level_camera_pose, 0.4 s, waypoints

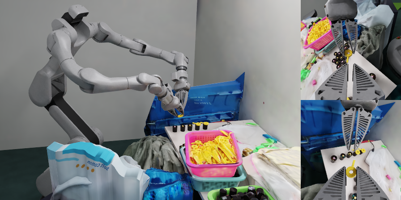R 173 746 1802, 45 72 53, 89 -38 -24, 30. L 190 729 1875, -3 72 -69, -81 39 44, 14. Camera 907, 0 34 94, 100 0 0
R543686700545572553589462476030 L548682719497572431419539544014

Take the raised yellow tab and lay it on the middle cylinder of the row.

R543686703543572554590461481020 L548682718497572431419539544015
